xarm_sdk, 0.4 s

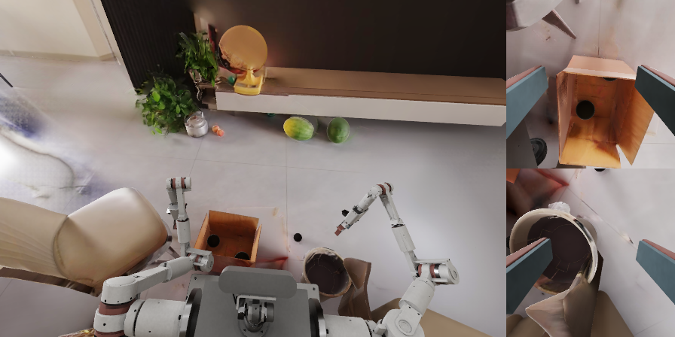R 490 -425 399, -9 17 -98, 60 -78 -19, 78. L 458 379 412, 0 3 -100, 100 2 0, 78. Camera -102 10 1478, 67 3 -74, 7 -100 3
right.set_servo_cartesian([490.4, -424.7, 398.6, -169.3, -1.8, 37.4])
right.set_gripper_position(850)
left.set_servo_cartesian([457.7, 379.5, 411.7, -179.7, -1.7, 91.1])
left.set_gripper_position(849)

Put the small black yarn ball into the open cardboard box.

right.set_servo_cartesian([565.9, -376.4, 327.9, -171.0, -1.5, 27.2])
left.set_servo_cartesian([456.4, 377.7, 411.7, -179.7, -1.7, 91.1])
